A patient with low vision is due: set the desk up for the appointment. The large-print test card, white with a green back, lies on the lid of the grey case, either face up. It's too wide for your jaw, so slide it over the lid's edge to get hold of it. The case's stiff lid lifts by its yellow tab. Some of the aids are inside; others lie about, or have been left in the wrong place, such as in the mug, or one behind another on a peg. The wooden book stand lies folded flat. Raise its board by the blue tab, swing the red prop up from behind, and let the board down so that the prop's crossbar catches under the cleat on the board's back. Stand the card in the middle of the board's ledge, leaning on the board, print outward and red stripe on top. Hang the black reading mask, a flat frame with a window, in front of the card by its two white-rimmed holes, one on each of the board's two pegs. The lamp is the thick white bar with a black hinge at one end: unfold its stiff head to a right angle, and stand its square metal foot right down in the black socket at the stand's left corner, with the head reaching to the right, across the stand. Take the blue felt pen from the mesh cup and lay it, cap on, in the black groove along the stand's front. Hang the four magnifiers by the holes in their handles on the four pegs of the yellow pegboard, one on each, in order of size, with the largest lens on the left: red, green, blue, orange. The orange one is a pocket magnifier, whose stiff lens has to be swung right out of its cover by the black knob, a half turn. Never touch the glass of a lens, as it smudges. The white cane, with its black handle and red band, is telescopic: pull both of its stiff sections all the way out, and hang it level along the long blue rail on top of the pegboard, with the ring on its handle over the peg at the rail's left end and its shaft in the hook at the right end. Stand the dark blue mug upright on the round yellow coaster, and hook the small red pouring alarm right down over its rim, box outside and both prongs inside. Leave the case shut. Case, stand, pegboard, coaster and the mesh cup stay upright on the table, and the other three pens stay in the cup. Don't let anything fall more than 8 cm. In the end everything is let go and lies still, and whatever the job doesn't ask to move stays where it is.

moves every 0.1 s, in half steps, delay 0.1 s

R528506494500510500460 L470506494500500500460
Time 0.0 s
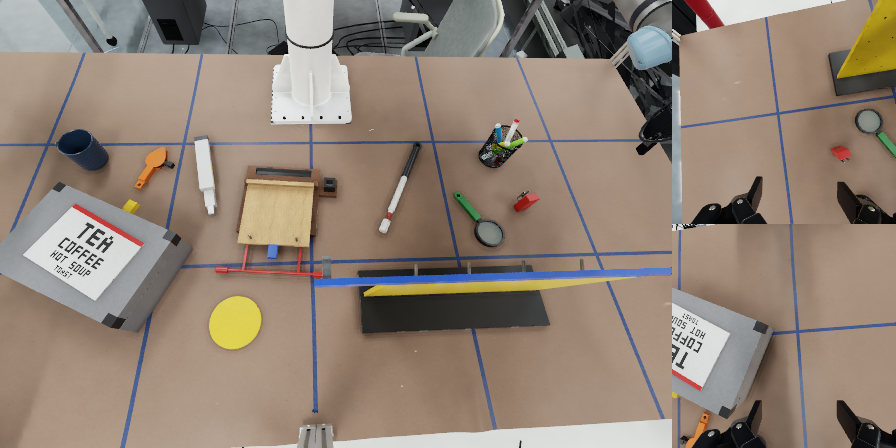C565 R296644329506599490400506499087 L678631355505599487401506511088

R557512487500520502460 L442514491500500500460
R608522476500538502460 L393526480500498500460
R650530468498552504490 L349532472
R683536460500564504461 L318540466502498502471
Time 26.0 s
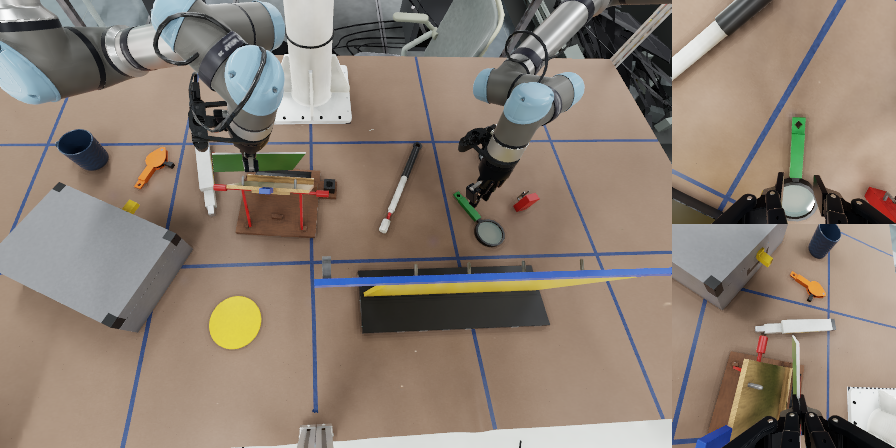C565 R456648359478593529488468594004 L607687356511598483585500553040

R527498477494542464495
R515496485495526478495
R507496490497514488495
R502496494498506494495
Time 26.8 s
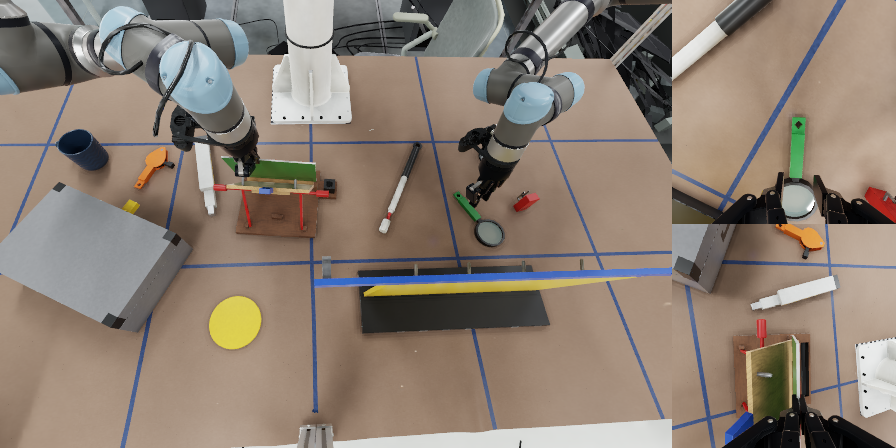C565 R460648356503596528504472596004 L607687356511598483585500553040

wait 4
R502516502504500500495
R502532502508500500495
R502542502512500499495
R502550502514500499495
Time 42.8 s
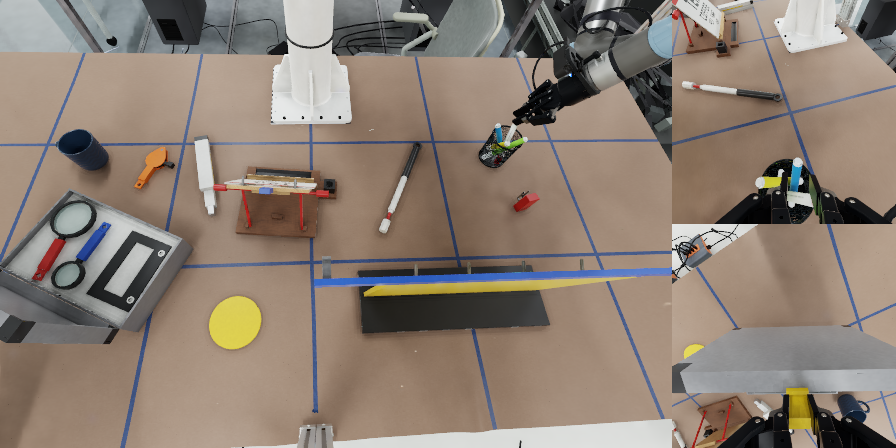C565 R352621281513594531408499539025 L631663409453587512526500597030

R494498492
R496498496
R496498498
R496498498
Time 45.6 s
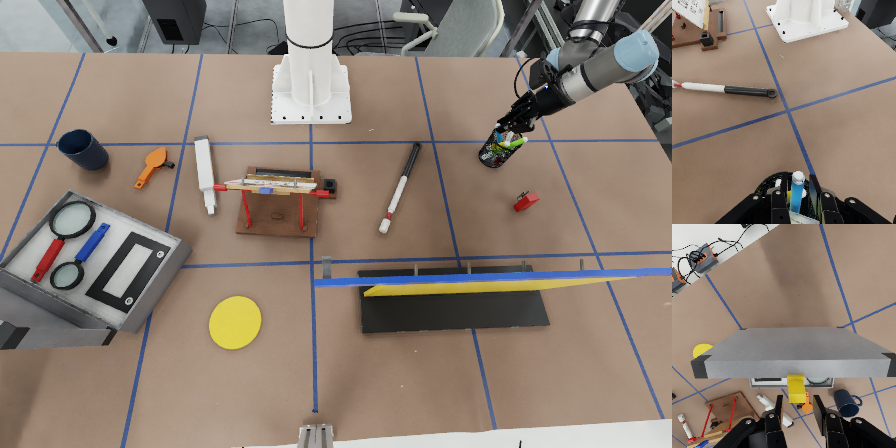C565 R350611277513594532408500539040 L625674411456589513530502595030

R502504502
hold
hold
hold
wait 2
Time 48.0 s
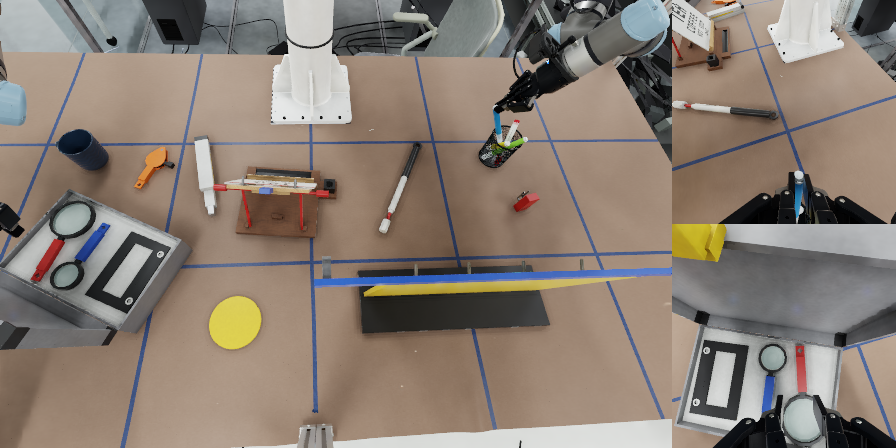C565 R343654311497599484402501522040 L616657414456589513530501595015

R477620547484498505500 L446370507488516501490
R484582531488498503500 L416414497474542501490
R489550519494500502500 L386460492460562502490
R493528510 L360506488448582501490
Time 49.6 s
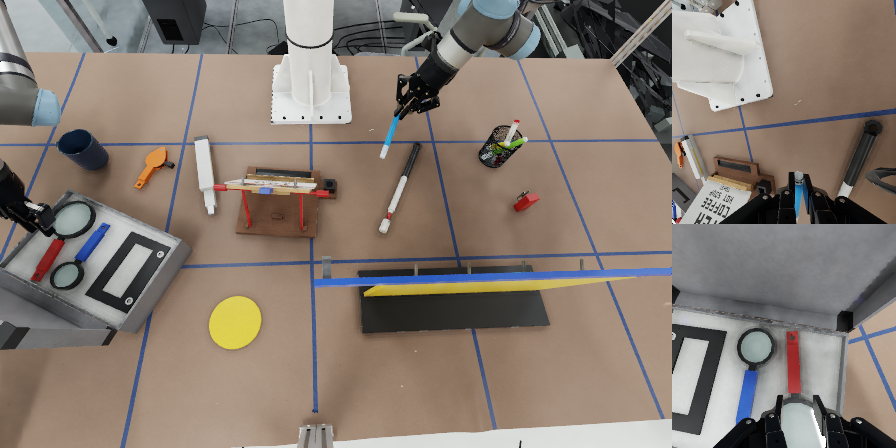C565 R340672318495597475402500520040 L545663406457590489589539476015

L301574447434602494490
L307574439436604492490
L309574433436604490490
L316574424439604487490
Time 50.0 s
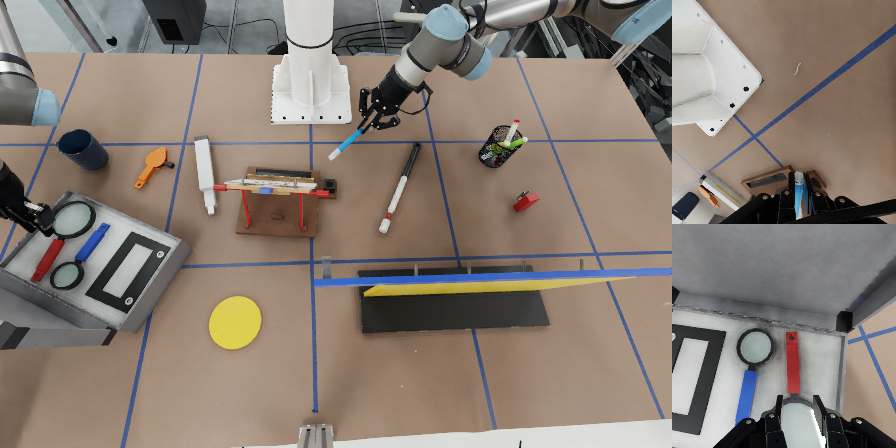C565 R340672318495597475402500521040 L521672399453587484569525432015

L318572418439604485490
L327570412441602485490
L333568411443600483490
L358558422451586485490
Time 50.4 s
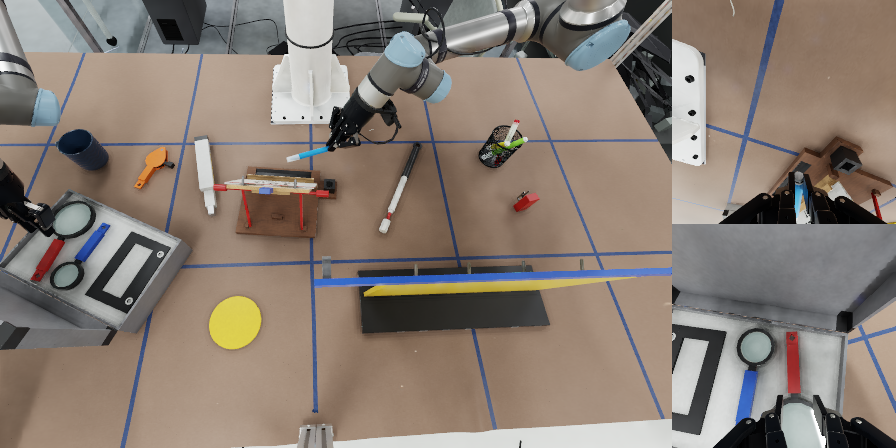C565 R340671318495597475402500521040 L497682389451585483529498404015

L382548433459572488490
L418532453470550492490
L448520471482530495490
L471512484490516497490
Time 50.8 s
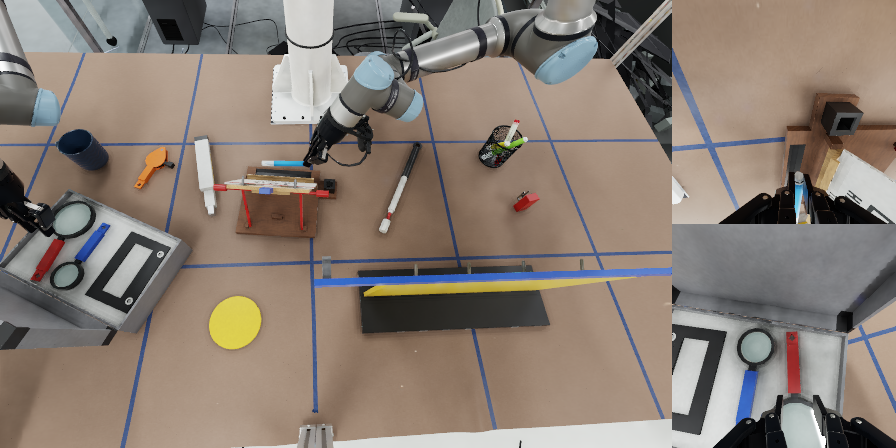C565 R340671318495597475402500521040 L485687382450585483502482402015

L484506491496508500490
L492502496
L494502498
hold
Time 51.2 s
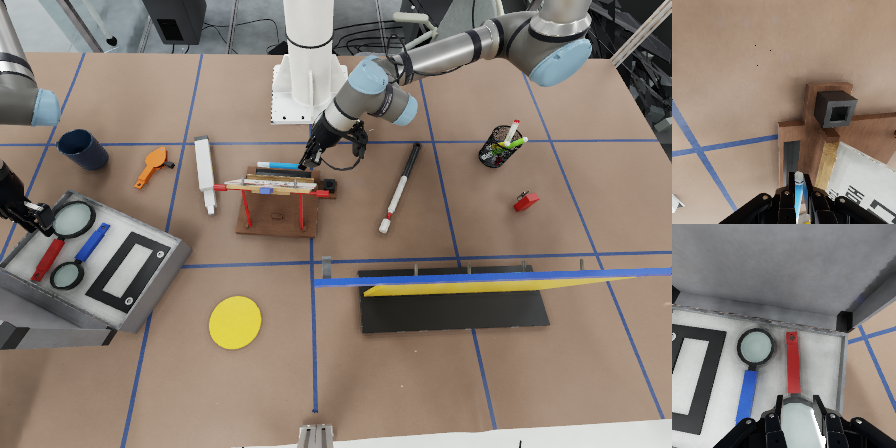C565 R340671318495597475402500521040 L483688380450585484497479402015

hold
hold
hold
hold
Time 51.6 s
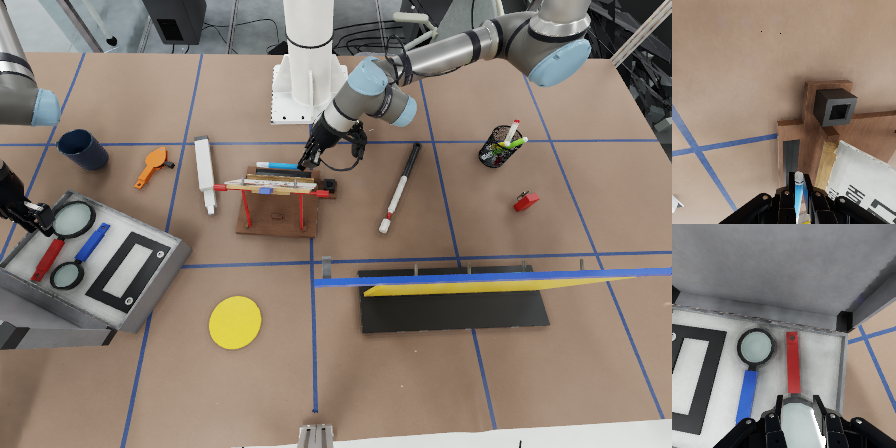C565 R340671318495597475402500521040 L482688380449585484497479402015

hold
L508518500
L512538501
L512548501
L512554503
L508542502
L504528502
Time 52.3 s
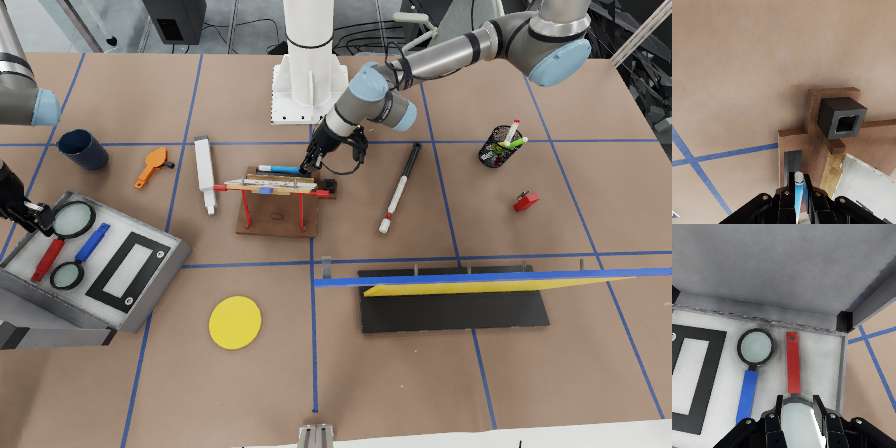C565 R340671318495597475402500521040 L483692380449585484497479402015

L502516502
L500508502
L500504502
hold
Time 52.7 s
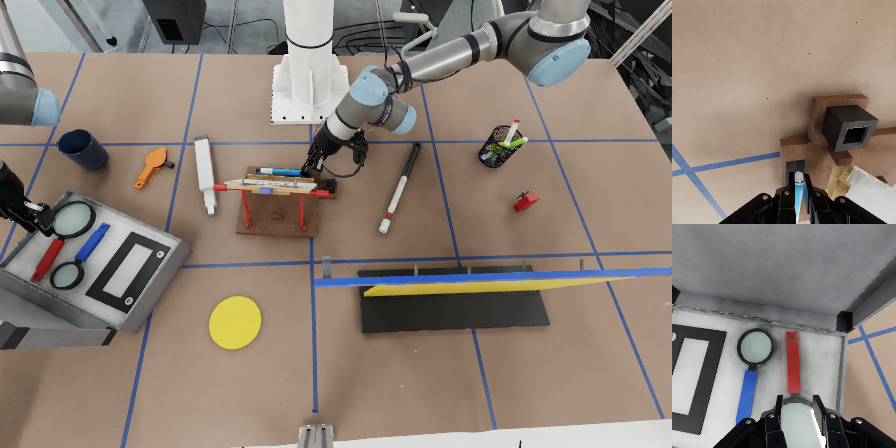C565 R340671318495597475402500521040 L484695380450585484497479402015

hold
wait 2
R501528490500498502500 L500500500500500500514
R499554480 L500500500500500500512
R499574474 L514476505500500500512
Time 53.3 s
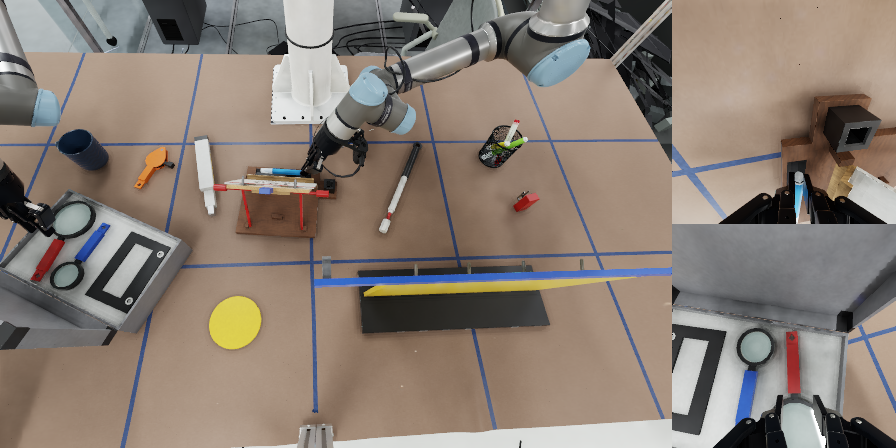C565 R340672318495597475402500520040 L484695380450585484497479402015

R500586472498498500500 L530452510500500500512
R499568478 L539434512500500500506
R499548484 L545424515
R500528492 L537440510
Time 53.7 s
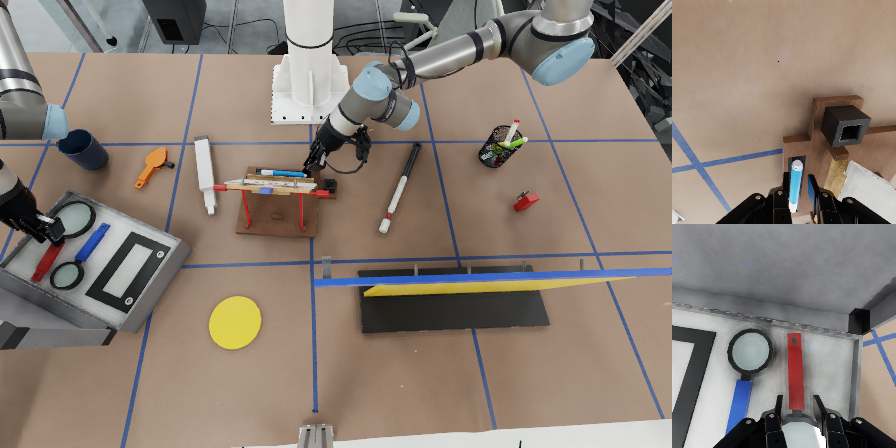C565 R340681315495597475402500520040 L486691381449585484497480402027

R500514496 L526458505
R500506498 L516476503
L510486501
L506492498
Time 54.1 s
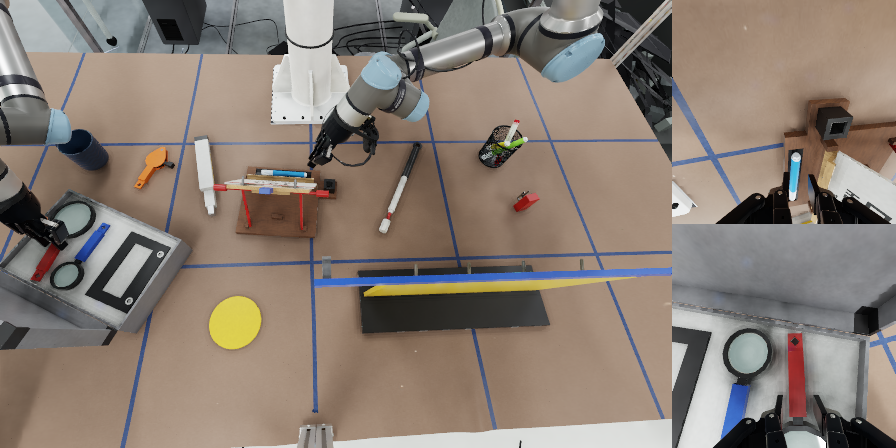C565 R340684314495597474402500519040 L490685383449585484497480402027

L504496498
L502496498
hold
hold
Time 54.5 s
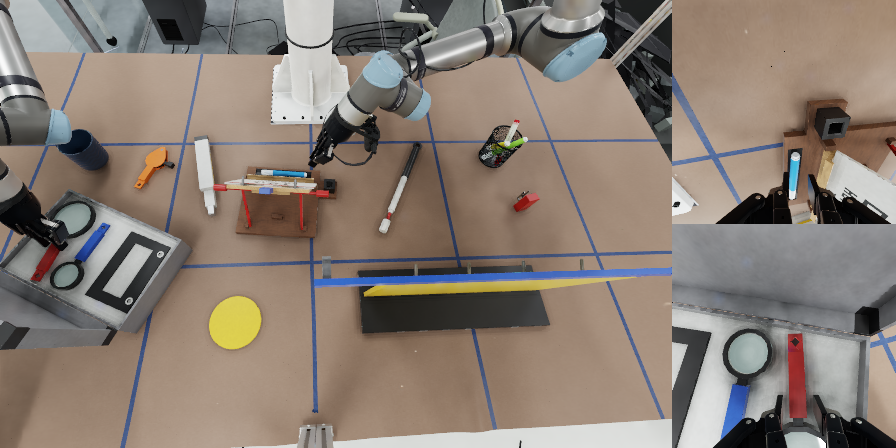C565 R340684314495597474402500519040 L490685382450585484497479402027

hold
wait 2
R500498500500500500460 L489478485486506507514
R500498500500500500460 L480456471471512512514
R500500500500500500460 L463418446447522523514
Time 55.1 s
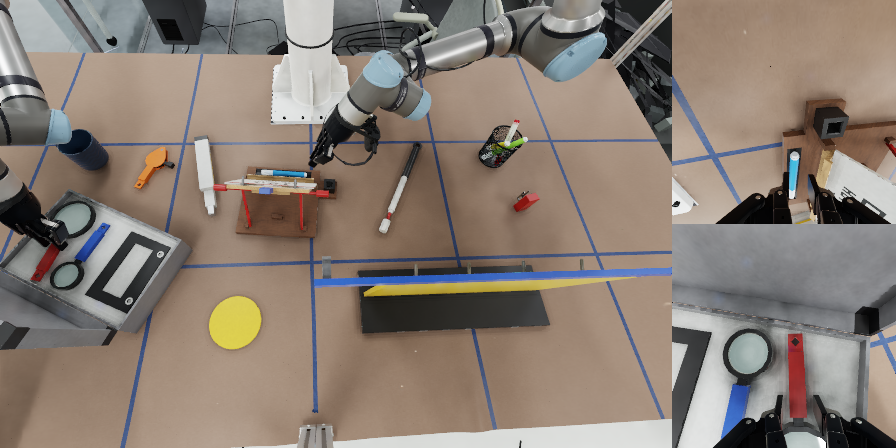C565 R340684314495597474402500519040 L490683381448584482496477403027

L450386427426532530513
R500500500500500500472 L441362415410538535500
R500500500500500500480 L435346404402542539500
R500474500500500500480 L433340400396542540500
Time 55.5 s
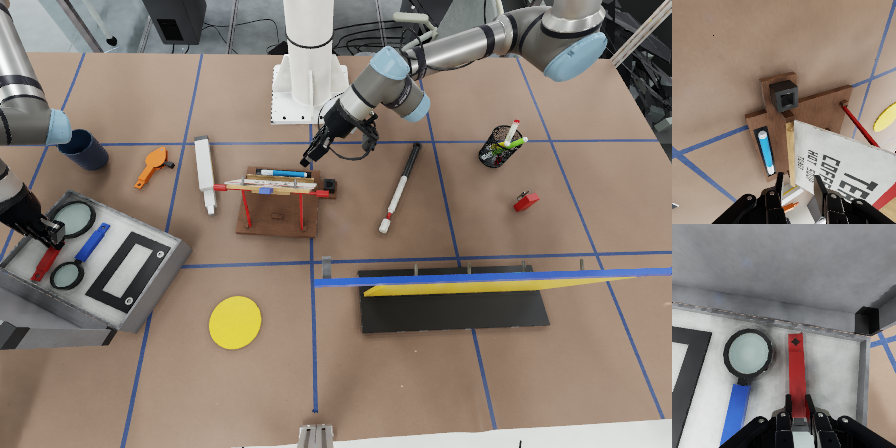C565 R340684314495597474402500519020 L483670372435568466488447416040

R500446500500498500480 L432334398394544540500
R526414507503496490490 L432332396392544540500
R549392515503492480490 L434332398391544542500
R599388530508484460490 L435336400394542540500
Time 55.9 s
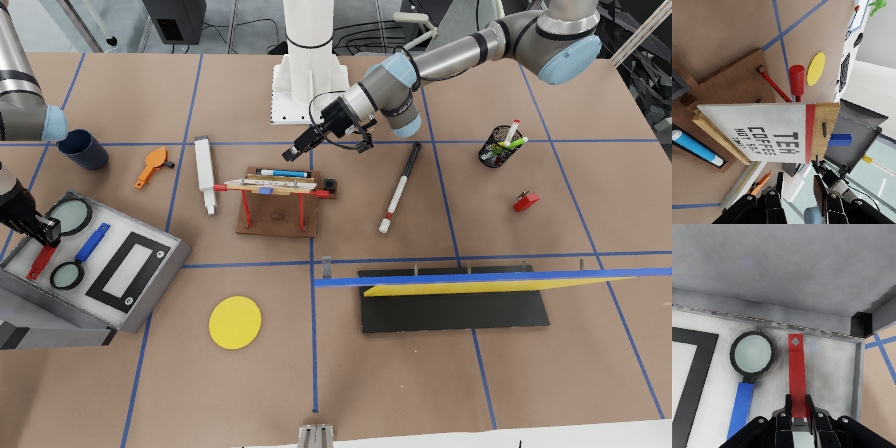C565 R342677315497597475402502518020 L475650360418538457487415449040

R640394542509478444490 L437338404396542540500
R671400552512474431490 L446362419410536535500
R691404559512470423490 L456382431424532530500
R701406563513468419490 L470420454449522519500
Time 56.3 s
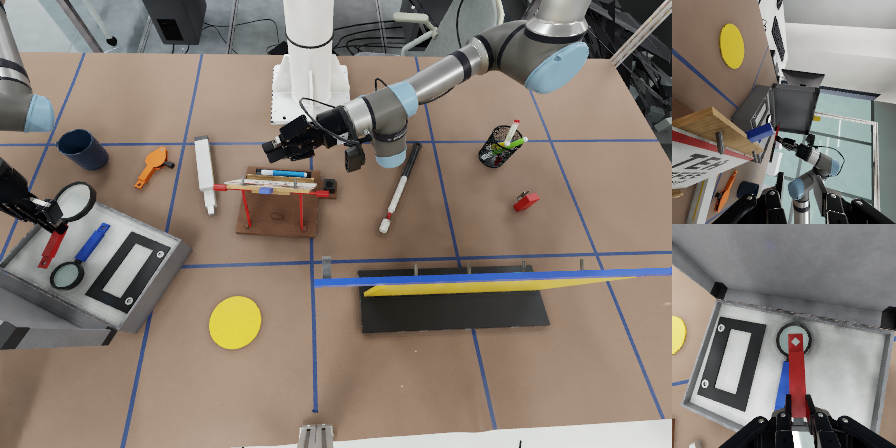C565 R356666319518596479403521511020 L468634350408510461496401485040

R703408567515468417490 L484450471467514512500
R703408567515468417490 L491472485482506507500
R698410569515468419490 L496486492492502504500
R694412571514466421490 L498494496
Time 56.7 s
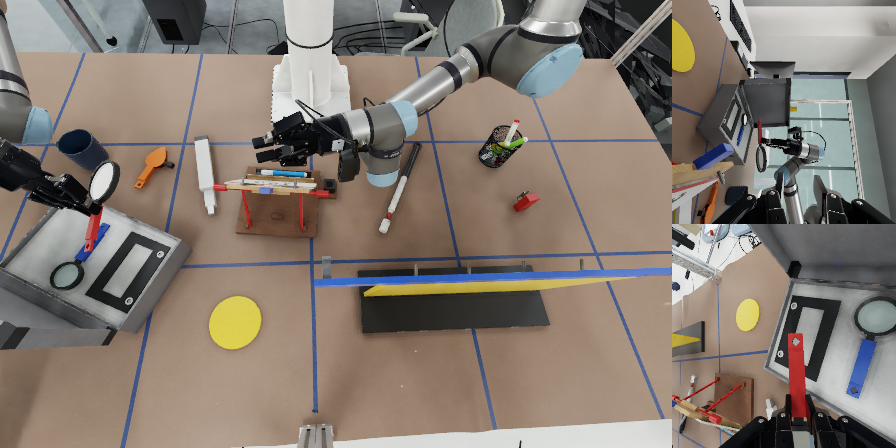C565 R384653326556582489418557501020 L465626345405497468502400503040

R692416571514466421490
R692416571514466421490
R694416571515466419490
R696414573517466419490
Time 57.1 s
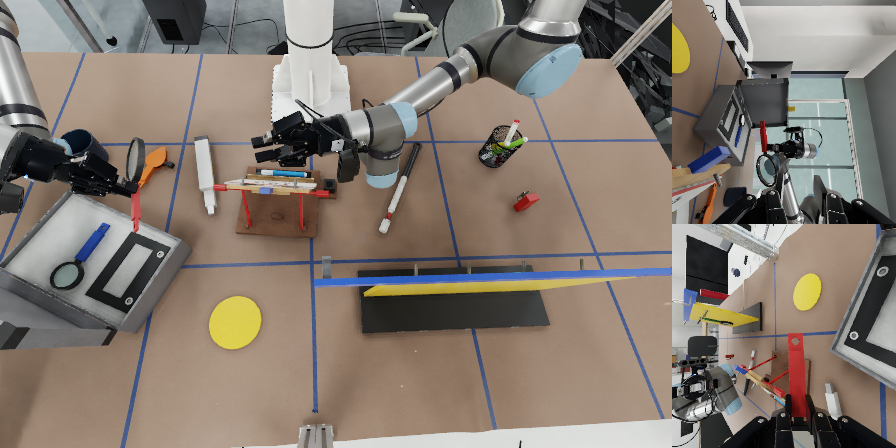C565 R408643334581559502441581494020 L465625345405497468502400503040

R698412571517466417490
R694412571517466419490
R688414569516468421490
R659426559514472433490
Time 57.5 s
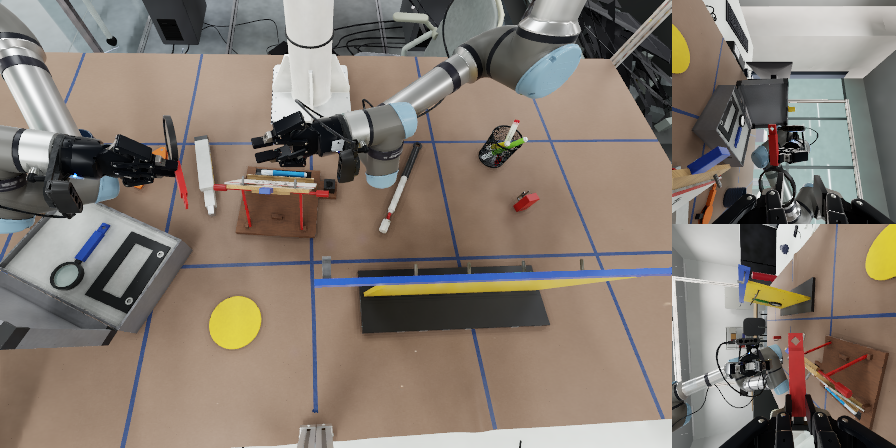C565 R432633342594528516472596494020 L465625345405497468503400503040

R631438549511478443490
R590458533508484460490
R557474521505490476490
R531486512503494486490
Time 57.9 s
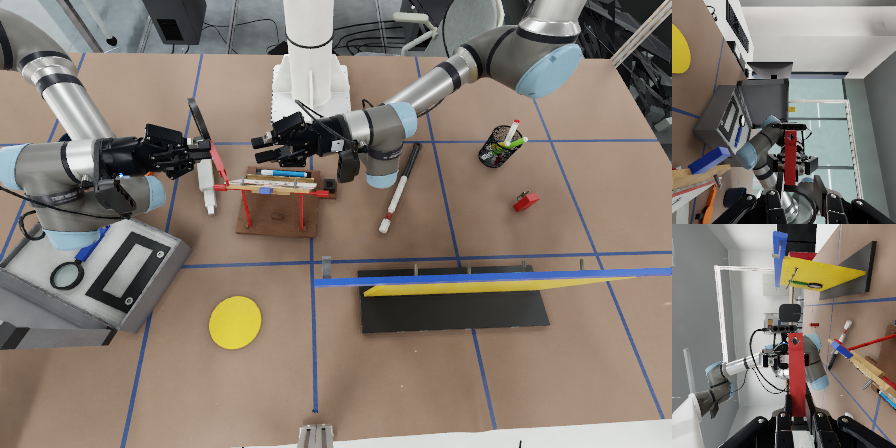C565 R445626347597508525493600496020 L465625345405497467502400503040

R516492507502498494490
R508496504
R504498502
hold
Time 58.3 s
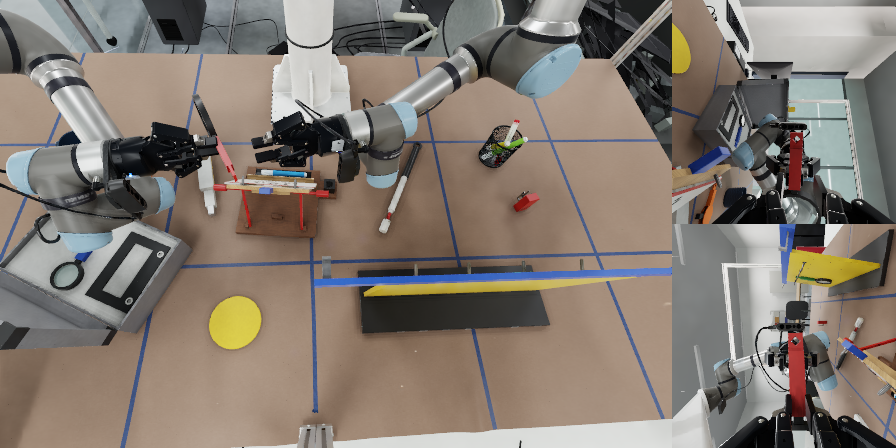C565 R448625348596504526497600497020 L465625345405497467502400503040

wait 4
L474498491
L451498481500496500500
L431498474
L422496470
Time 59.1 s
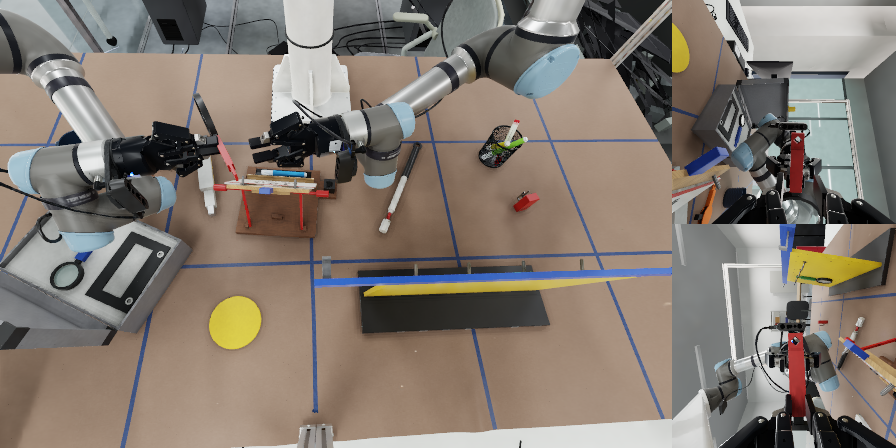C565 R449625348596504526497600497020 L462625344406497467503400503040

L437498476
L457498484
L474500491
L488500493
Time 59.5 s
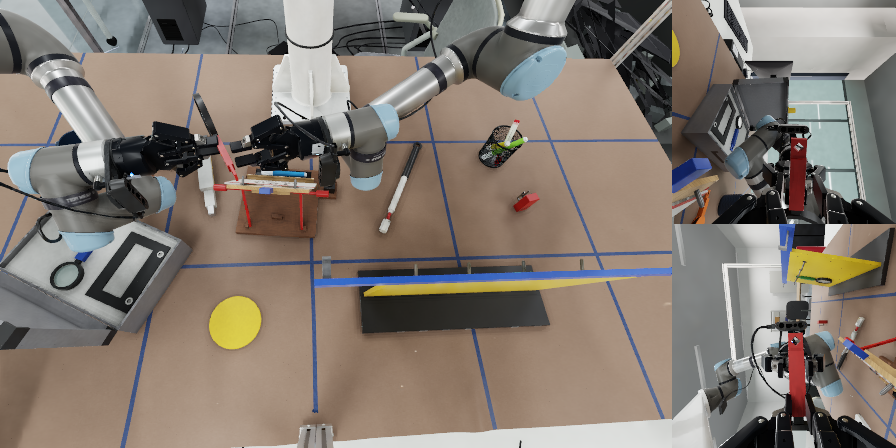C565 R448625348596504526497600497020 L455625342406497466502400503040

L494500496
L496500498
hold
hold
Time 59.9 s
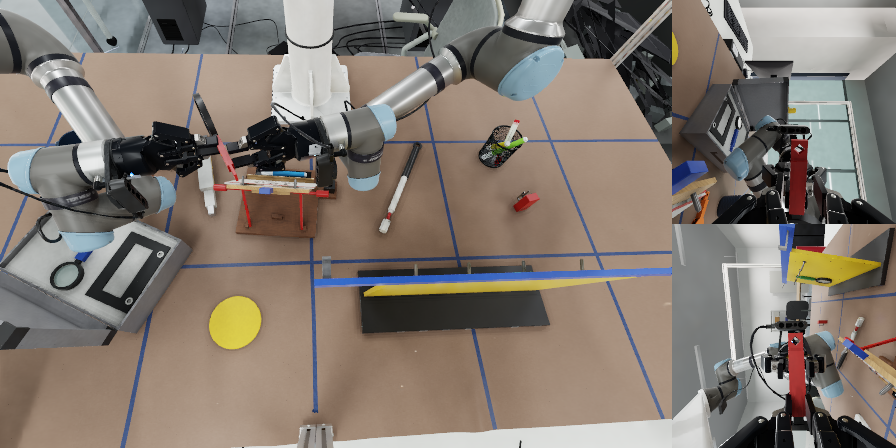C565 R448625348596504526497600497020 L454625341406497466502400503040

hold
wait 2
L502500500500500500460
L502500500500500500460
L502500500500500500460
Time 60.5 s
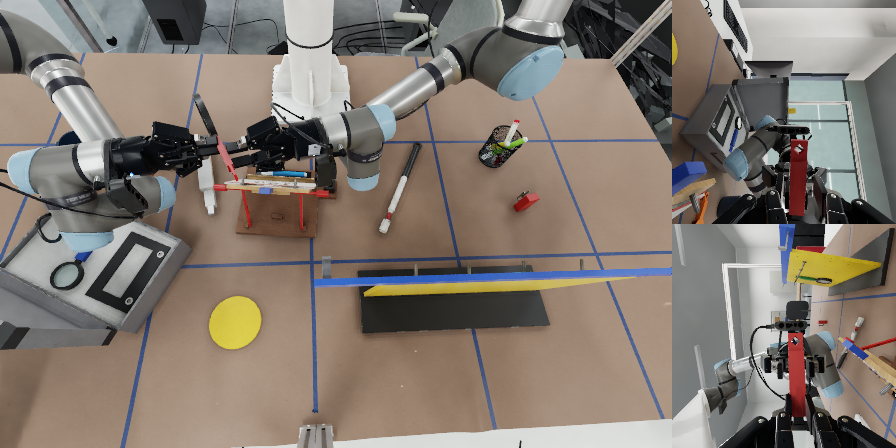C565 R448625348596504526497600497020 L454625341406497466502400503040

hold
L502500500500500500474
L502500500500500500481
L502500500500500500481
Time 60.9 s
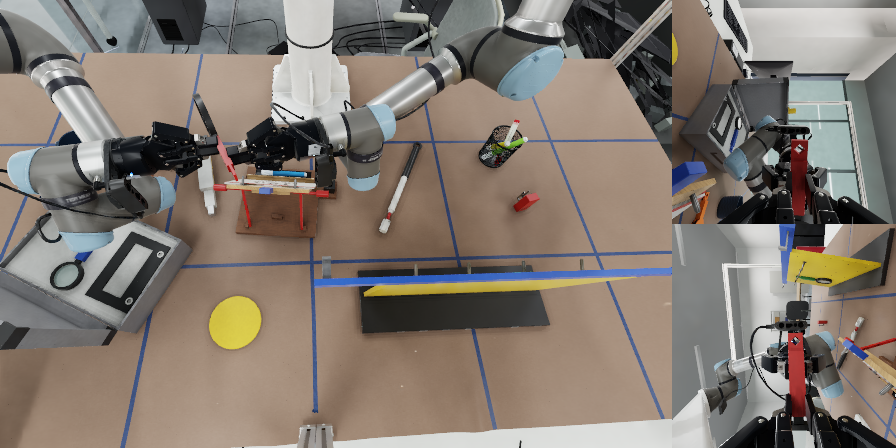C565 R448625348596504526497600497020 L454625341406497466502400503020

L502500500500500500481
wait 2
R500500500500500500520
R500500500500500500520
R472500492500500500520
R445500485500500500520
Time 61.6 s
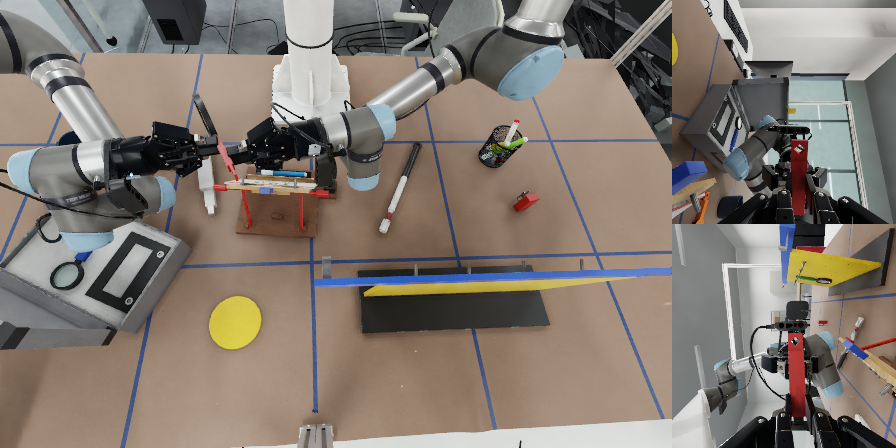C565 R448625348596504526497600497023 L454625341406497466502400503020

R402514468501504514517
R366530454502508528500
R343556441503516552500 L528500494499498490490
R328578432504524572500 L557502487495494482490
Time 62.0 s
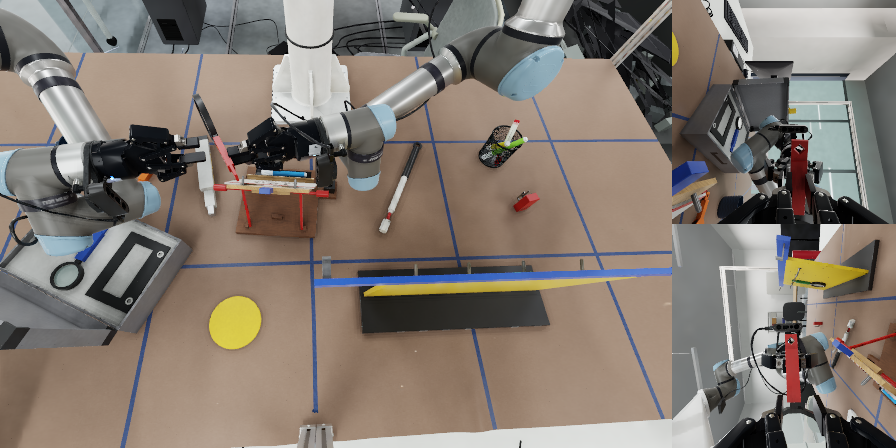C565 R438626345596508525492600497040 L454625341406497466502400503020

R326592428505528584500 L603504478490490465490
R328598428505530590500 L644506468486486455490
R339592435505528586500 L676510462485484447490
R351586442506526580500 L699512459483482443490
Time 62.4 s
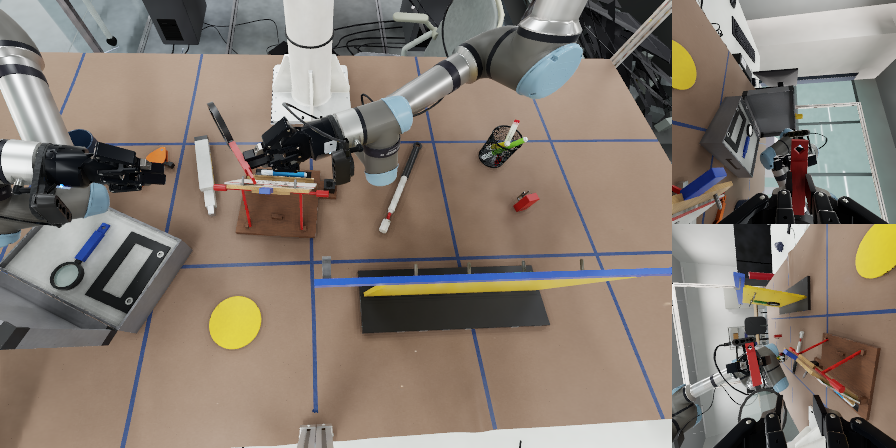C565 R418637335591539514460592501040 L465626339408507462490401506020

R365576448506522572500 L711514456483482445490
R376570455506520566500 L717514456483482445490
R382566457507520562500 L719516456483484451490
R386564460507520560500 L719518456485484453490
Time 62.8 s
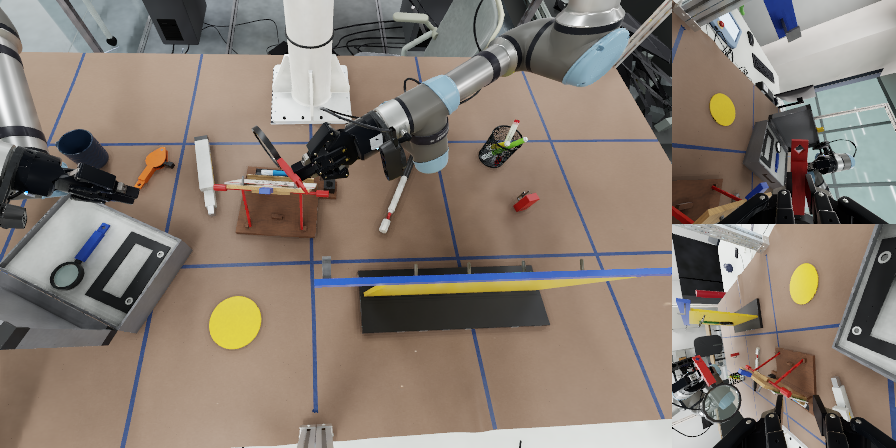C565 R402646328575566506434575508040 L489628334414525455467406511020

R382566457507520562500 L719520456484486459490
R378570455504522566500 L719522456486486461490
R363580448506524574500 L719524456486488465490
R347588443505526582500 L719524454488488467490
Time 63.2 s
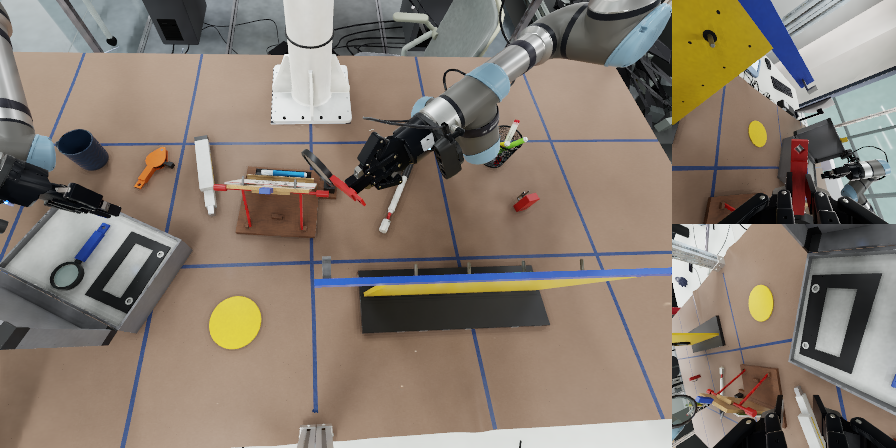C565 R387655321553585501416552517040 L519631328424537447448416515020

R337590441507528587500 L719526454488486467490
R333592443507528591500 L719528454486486465490
R354578452506524578500 L719528456484484461490
R380566461506520566500 L719530456482482457490
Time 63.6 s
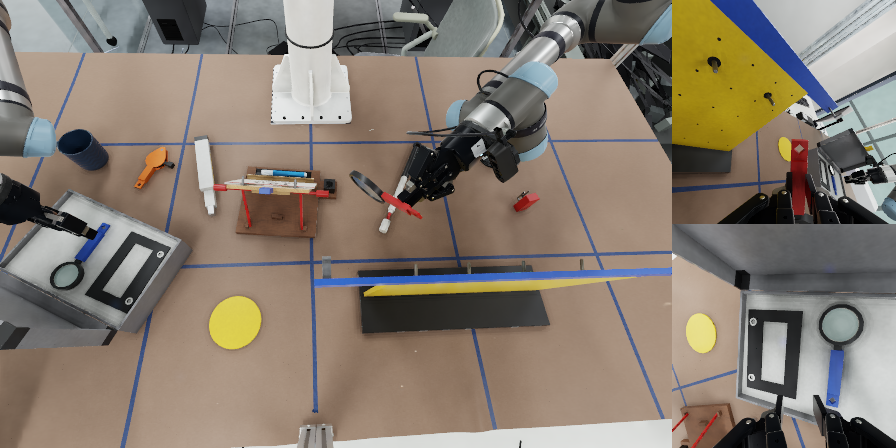C565 R370665314524597499407524528040 L541634323432543442438423516020

R419544475505512546500 L719530456481478451490
R451526485502508528500 L721530454479476447490
R474516495503504516500 L721530454477472441490
R488508499502502508500 L723530454476468435490
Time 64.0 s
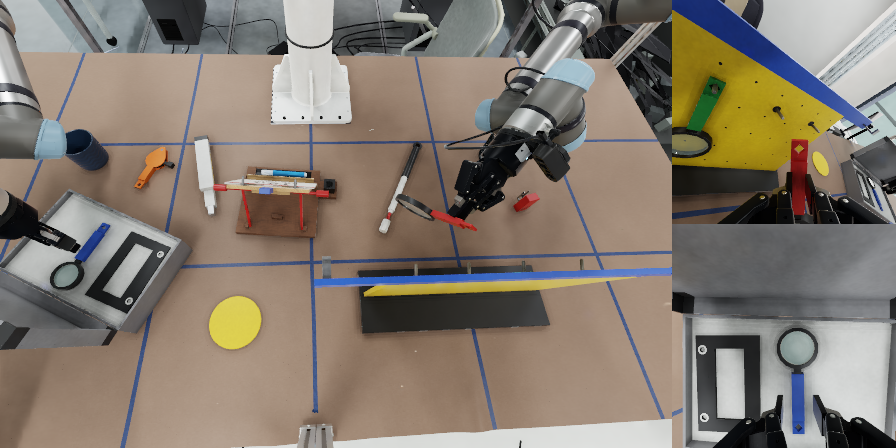C565 R358671310502600500406503534040 L568637317446551433423438516020

R496506500 L723530454474466428490
R500504502 L723530456472462424490
L717530458472462422490
L709528460472462424490
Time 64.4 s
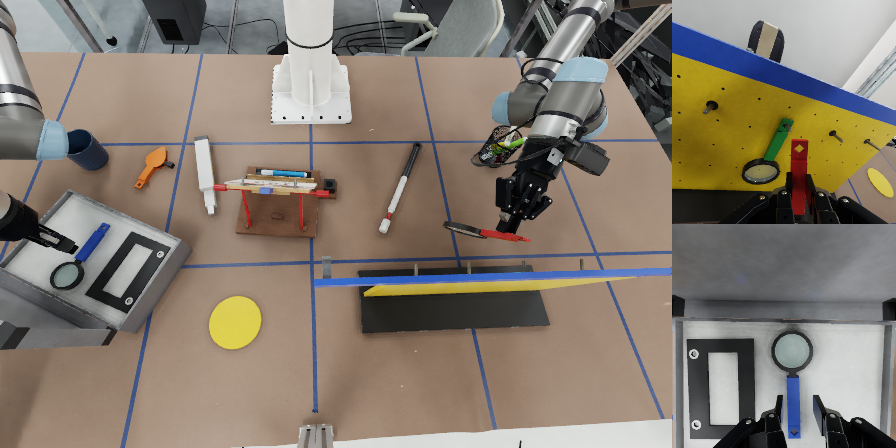C565 R357672310500600500406500535040 L594641312472554421407464509020

L676524468476468435490
L646520474479474445490
L601516484486482461490
L565510490491490475490
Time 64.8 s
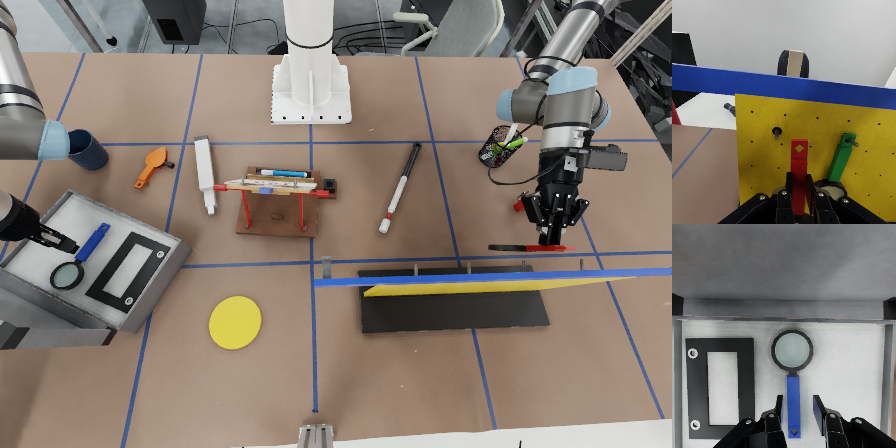C565 R357672310500600500406499535040 L616644307498550413400492498020

L536506496497494486490
L518504497498496494490
L510504499
L506504500
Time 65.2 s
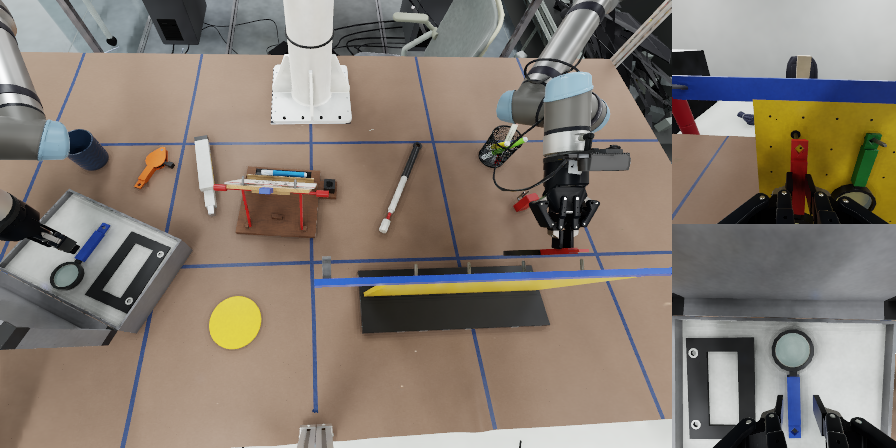C565 R357672310500600500406500535040 L622645306505547412400499494020

L504504500
hold
hold
hold
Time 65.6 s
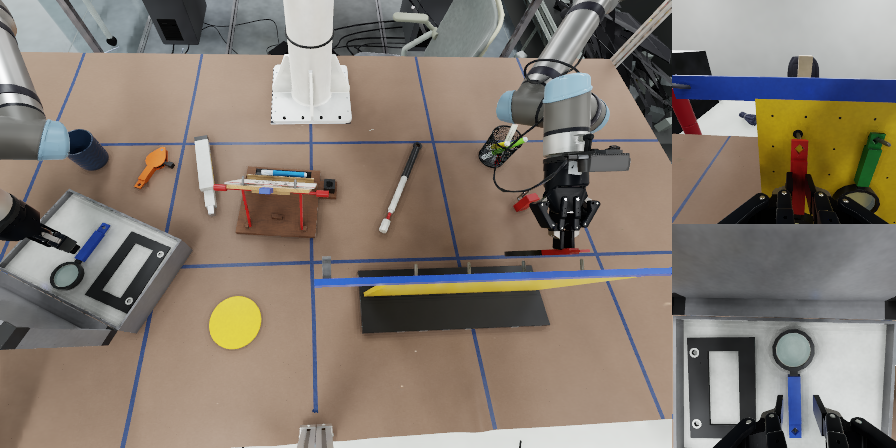C565 R357672310500600500406500535040 L622645306505547412400500494020

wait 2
L498498496
L496498492498502500490
L497500486
L497502478
L500504472
L500506468
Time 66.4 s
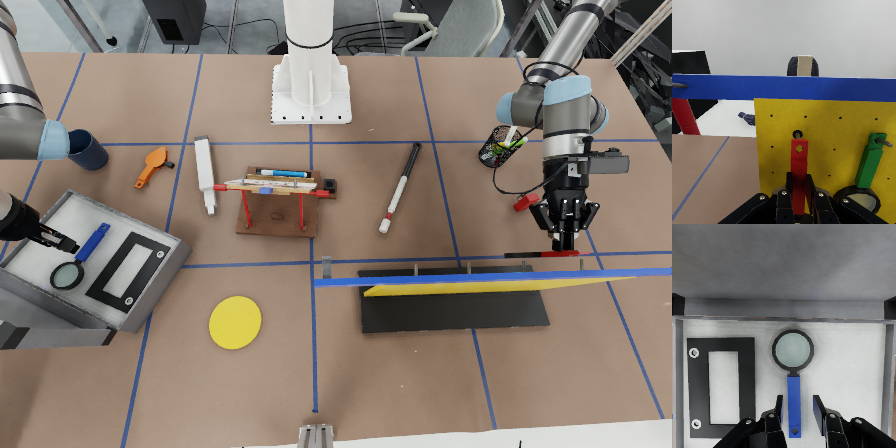C565 R357672310500600500406500535040 L622646305505547412400500494020

L500508466496500500490
L500510464
L502512462494500500490
L502516460492500498490
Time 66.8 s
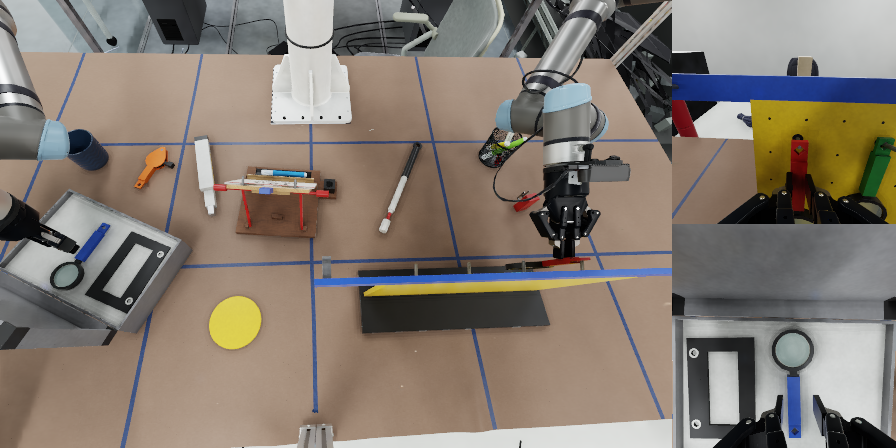C565 R357672310500600500406500535040 L622647301505546411400499494020

L502512468492500498490
L501510478
L501508488
L498504494
